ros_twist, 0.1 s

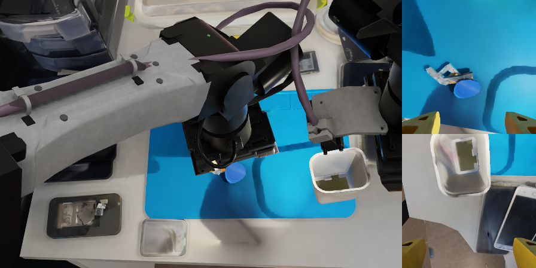R 243 -134 141, 0 -1 -100, 100 7 0, 70. L 260 54 63, 4 -2 -100, 28 -96 3, 50. Camera -1 -2 702, 41 15 -90, 6 -99 -13

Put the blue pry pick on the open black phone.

right_twist: {linear: {x: 0.000, y: 0.000, z: 0.000}, angular: {x: 0.00, y: 0.00, z: 0.00}}
right_gripper: {position: 0.070}
left_twist: {linear: {x: 0.004, y: 0.001, z: 0.007}, angular: {x: 0.03, y: -0.02, z: 0.02}}
left_gripper: {position: 0.051}
